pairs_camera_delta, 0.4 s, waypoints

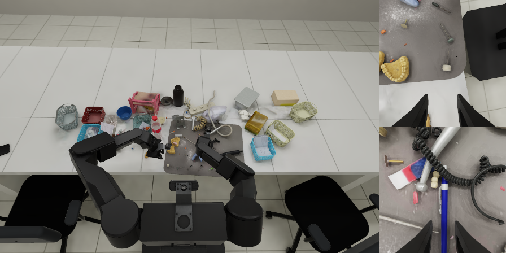R 99 123 1357, 11 22 97, 94 29 -17, 26. L -163 166 1219, 38 58 72, -17 81 -56, 34. Camera 1212, 3 -57 -82

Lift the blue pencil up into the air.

R: position x=+1 y=+7 z=+15 rotation rx=-0.5 ry=+0.0 rz=+0.4 grip=+1 | L: grip=+1
